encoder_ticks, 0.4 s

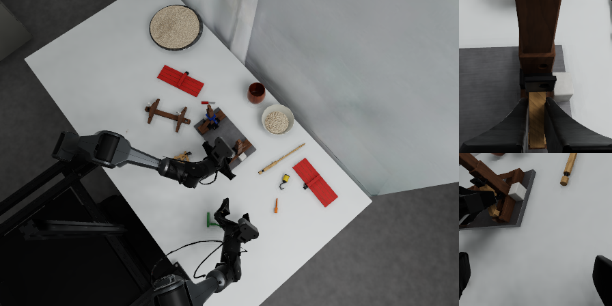R joints -20 96 -26 -78 -50 70, 321 -237 98, 63 59 -51, 22 -76 -61, 99. L joints -54 137 -106 52 48 -82, 434 -68 68, 70 -1 -71, -2 -100 0, 11. Camera 259 -277 1132, 16 20 -97, 77 -64 0
1825,3145,1756,1161,1477,2847,99,1438,3607,847,2639,2597,1109,11

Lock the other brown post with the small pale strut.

1825,3145,1756,1161,1477,2847,100,1438,3625,808,2621,2623,1125,0
